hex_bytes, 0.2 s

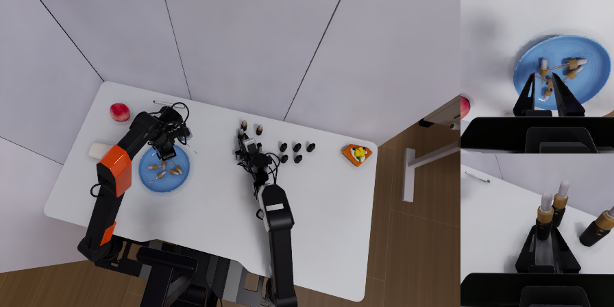R 48 995 393, -35 20 92, 93 -1 35, 22. L -226 959 318, 3 100 1, 40 0 -92, 27. Camera 1021, 0 95 31, 100 0 0

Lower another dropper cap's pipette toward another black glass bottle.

800800800800800800FFF800800800800800800B5A
